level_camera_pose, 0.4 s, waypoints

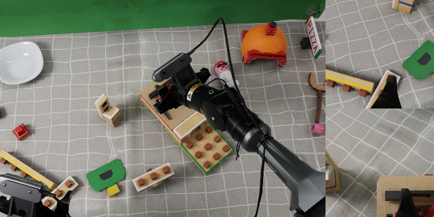R 11 802 394, -46 69 56, 77 0 64, 42. L -218 760 134, 19 72 67, 96 0 -27, 57. Camera 929, 0 92 38, 100 0 0
R503701349454569556577500564042 L446690283519572567596500473057

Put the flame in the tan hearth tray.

R503702348455570555577499564028 L446690283519572567596500472058
